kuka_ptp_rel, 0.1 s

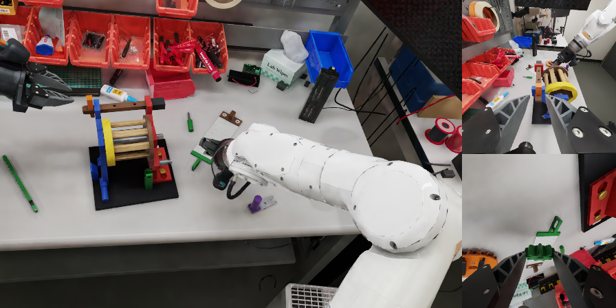R joints 47 -69 -67 -100 4 -2 20, 579 -130 66, 56 13 -82, 21 94 29, 41. L joints -31 -45 54 -48 -97 -2 -80, 565 220 225, 23 -83 -50, -96 -28 3, 26. Camera -15 -8 858, 60 -15 -79, 0 -98 18

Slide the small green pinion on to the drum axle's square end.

R: PTP_REL {A1 -0.45, A2 1.47, A3 0.85, A4 1.82, A5 2.22, A6 -3.22, A7 -0.28}
R: GRIP(0.0)
L: GRIP(25.4)
